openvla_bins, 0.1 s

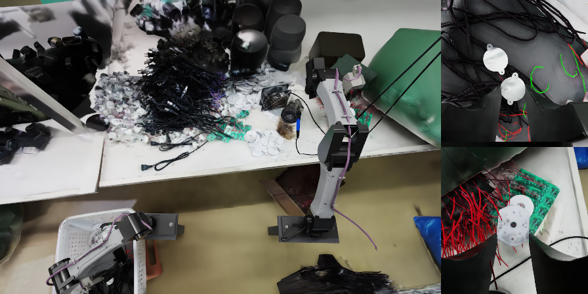R 478 -182 896, 89 9 44, 8 93 -36, 44. L -550 630 1123, -48 70 53, -68 -68 28, 33. Camera 920, -2 -37 -93

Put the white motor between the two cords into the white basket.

128 128 128 128 128 128 0 129 128 128 128 128 128 0
